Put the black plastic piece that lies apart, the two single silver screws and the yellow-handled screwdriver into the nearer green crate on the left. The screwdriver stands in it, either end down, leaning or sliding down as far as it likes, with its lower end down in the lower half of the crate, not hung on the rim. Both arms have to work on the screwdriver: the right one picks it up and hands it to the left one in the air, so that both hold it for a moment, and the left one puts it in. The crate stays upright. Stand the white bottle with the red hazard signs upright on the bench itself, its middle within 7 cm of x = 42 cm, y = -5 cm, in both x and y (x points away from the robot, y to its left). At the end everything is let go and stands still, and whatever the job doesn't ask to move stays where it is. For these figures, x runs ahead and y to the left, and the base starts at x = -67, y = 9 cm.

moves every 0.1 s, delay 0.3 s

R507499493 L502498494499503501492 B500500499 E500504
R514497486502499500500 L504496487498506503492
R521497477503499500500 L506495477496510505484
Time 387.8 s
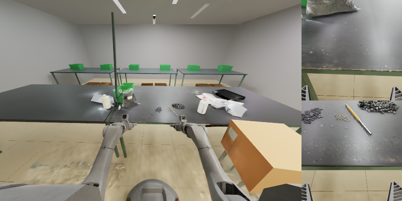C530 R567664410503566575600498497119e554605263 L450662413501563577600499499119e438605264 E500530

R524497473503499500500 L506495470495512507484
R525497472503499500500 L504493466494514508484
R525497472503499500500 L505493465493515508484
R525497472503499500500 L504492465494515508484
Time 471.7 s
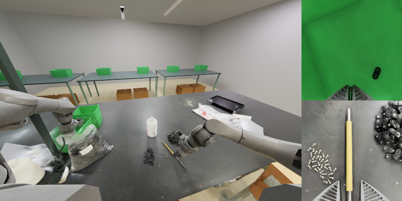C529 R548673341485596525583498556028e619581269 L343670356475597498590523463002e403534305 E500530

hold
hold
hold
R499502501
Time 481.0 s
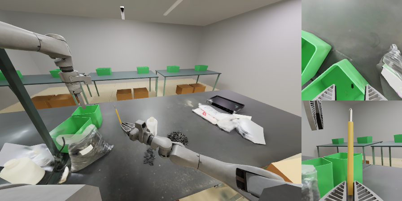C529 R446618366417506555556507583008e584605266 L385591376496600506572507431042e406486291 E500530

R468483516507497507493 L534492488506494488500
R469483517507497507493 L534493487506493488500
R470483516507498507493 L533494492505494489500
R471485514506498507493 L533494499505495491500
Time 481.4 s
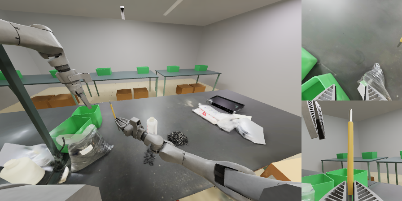C529 R434613373415492552552505585008e567605271 L398589371512598514578500438042e400484280 E500530

R475486511505498506493 L528496507503496494500
R481487510504499505493 L522498511501497496500
R488490506502499503493 L511501507
R494494503 L507502508e511491510
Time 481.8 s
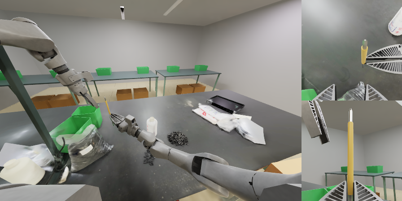C529 R424608378415480549549503587008e550601276 L412586371523595522582494443042e394487274 E500530

R499498502 L508500511e513489512
L508496515
L506498509
L504500506
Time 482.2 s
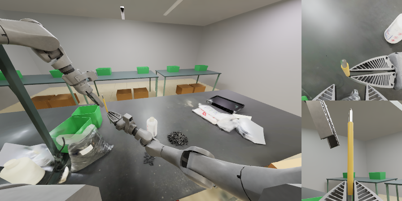C529 R421606379415477547548502588008e540597279 L416586375524594522583492444042e396486277 E500530

L505500507
L505500507
L504500506e508493505
L503499505e508493504
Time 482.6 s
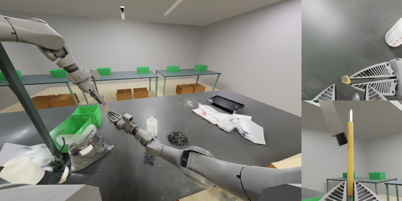C529 R421606380415477547548502588008e540597279 L418586378524595522583492444042e399484280 E500530

L503495507
L504496507
L503498506
L502500503
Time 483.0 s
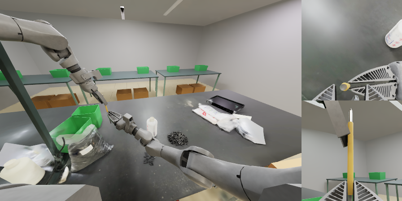C529 R421606380415477547548502588008e540597279 L419586380524595522583492444042e402483282 E500530

L502500501
L502499501
L502499501
hold
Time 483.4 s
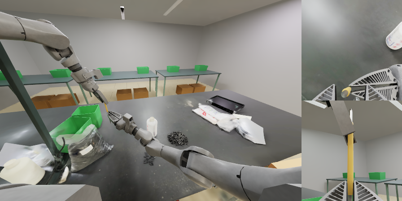C529 R421606380415477547548502588008e540597279 L420586381524595522583492444042e403482283 E500530

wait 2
L498500501500500499493
L496500503500500500493
L494501503500500500486
L495501502500500500486
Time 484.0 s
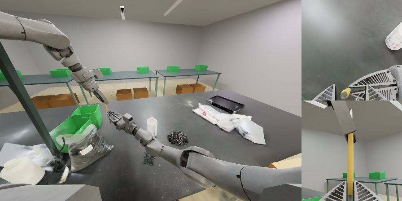C529 R421606380415477547548502588008e540597279 L420585381524594522583492444040e403482284 E500530

L497501501500500500486
L499501500500500500487
L499501499500500500489
L499501499500500500492
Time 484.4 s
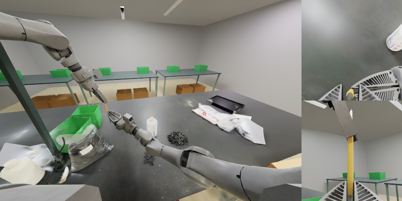C529 R421606380415477547548502588008e540597279 L419585383525594523583492444018e403483284 E500530

L499501500500500500492
L499500500500500500495
hold
R500499500500500500537
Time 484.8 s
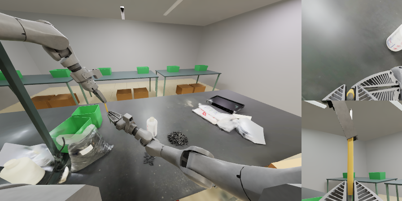C529 R421606380415477547548502588008e540597279 L419585383525594523583492444012e403483284 E500530

R500500500500500500537
R500501500500500500528
R501502500500500500506
hold
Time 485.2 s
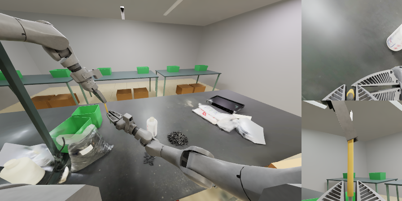C529 R421605379415477547548502588038e540597279 L418586382525594523583492444012e403483284 E500530

hold
hold
R506502497
R512504494
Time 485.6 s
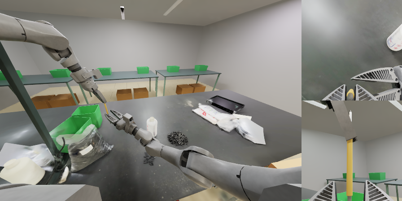C529 R421606379415477547548502588043e541598278 L418586382525594523583492444012e403483284 E500530

R522511488
R528515483
R532518480 L499500500
R533518480 L497499501500499501490
R533518479 L489496504500495502490e507494502
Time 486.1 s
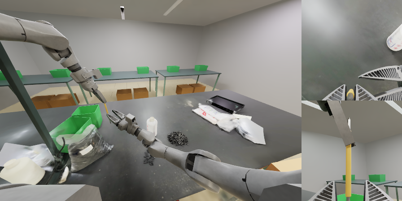C529 R428606376415475547548503588043e549601276 L418586382525594523583492444012e403483284 E500530

R532518479 L481494505499491504490
R523514485 L472490508499487505490
R514510491 L468489509499484506490
R506505496 L465490508499483506490
